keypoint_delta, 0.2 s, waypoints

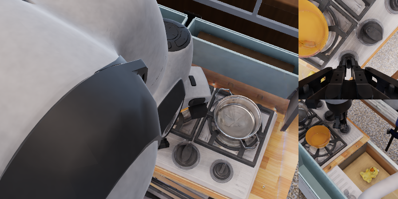R 7 822 311, -5 100 -8, 23 -6 -97, 8. Camera 859, 0 90 43, 100 0 0

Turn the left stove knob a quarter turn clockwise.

R500500501509500492490500508
